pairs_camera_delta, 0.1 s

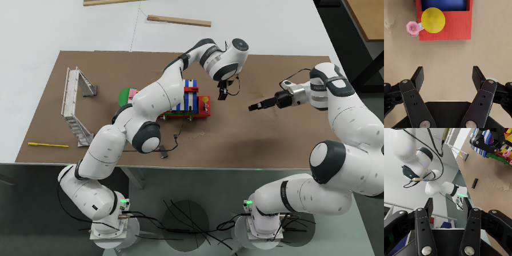R 262 -87 1004, -96 27 4, 6 4 100, 52. L 142 -180 1179, -13 40 91, 2 -91 41, 74. Camera 1126, 2 -46 -89

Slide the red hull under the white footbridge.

R: position x=+0 y=+0 z=+0 rotation rx=-0.1 ry=+0.0 rz=+0.0 grip=-1 | L: position x=+2 y=+14 z=+31 rotation rx=+1.0 ry=-3.5 rz=+0.7 grip=-1
